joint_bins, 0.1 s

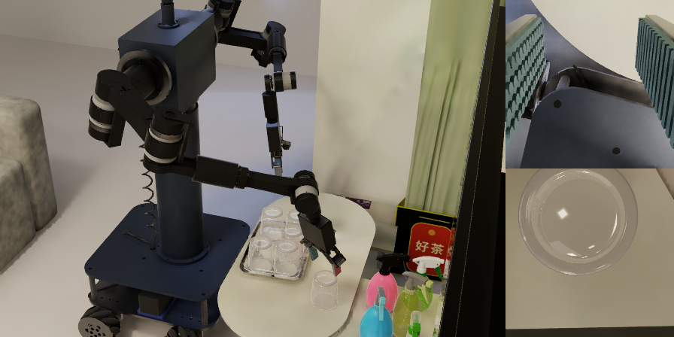R joints -17 58 -54 95 61 -40, 629 -266 137, 16 25 -95, 85 -53 0, 82. L joints 22 52 -108 118 -82 92, 349 193 134, 12 3 -99, 27 -96 0, 40. Torso joints 11. Base. Camera 930 -1840 1408, -27 82 -51, 95 32 0

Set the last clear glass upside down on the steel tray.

125 130 131 128 125 126 255 128 128 128 128 128 128 121 128 128 128 128
